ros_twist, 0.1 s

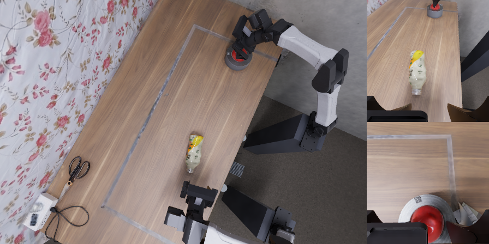R 484 -455 73, 52 0 -85, 0 -100 0, 74. L 418 215 135, 13 -75 -64, -98 -18 2, 74. Camera 519 143 987, 8 -16 -98, -91 -43 0

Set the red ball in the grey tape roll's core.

right_twist: {linear: {x: 0.002, y: 0.000, z: 0.092}, angular: {x: 0.00, y: 0.00, z: 0.00}}
right_gripper: {position: 0.074}
left_twist: {linear: {x: 0.000, y: 0.000, z: 0.000}, angular: {x: 0.00, y: 0.00, z: 0.00}}
left_gripper: {position: 0.074}
